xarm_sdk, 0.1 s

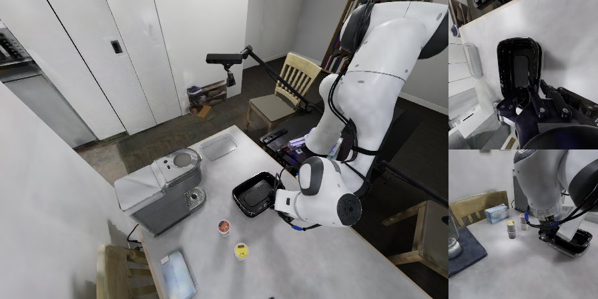R 498 73 79, -5 -48 -88, 7 87 -48, 27. Camera 822 175 746, -40 -52 -75, -79 61 0
arm.set_servo_cartesian([497.8, 72.7, 79.1, -151.1, -0.7, 175.1])
arm.set_gripper_position(263)

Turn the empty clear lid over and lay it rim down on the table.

arm.set_servo_cartesian([497.2, 81.6, 108.0, -151.1, -0.8, 175.1])
arm.set_gripper_position(279)
